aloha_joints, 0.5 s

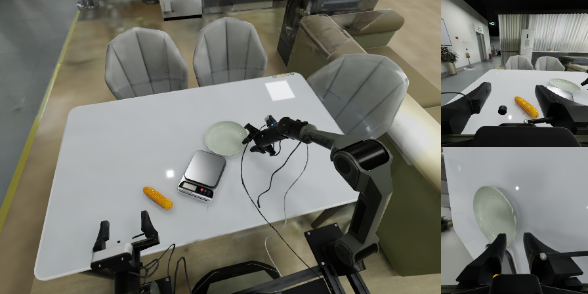R joints 8 115 -74 39 31 28, 441 -126 64, 37 41 -84, -59 -59 -55, 30. L joints 1 -3 4 -1 5 0, 181 308 198, 100 8 -2, 8 -100 -5, 83. Camera -26 92 784, 55 -11 -83, -20 -98 0
[0.018, -0.046, 0.068, -0.011, 0.088, 0.007, 1.00, 0.144, 2.007, -1.287, 0.680, 0.536, 0.481, 0.36]

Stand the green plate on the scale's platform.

[0.018, -0.046, 0.068, -0.011, 0.088, 0.007, 1.00, 0.166, 2.140, -1.358, 0.751, 0.463, 0.422, 0.22]
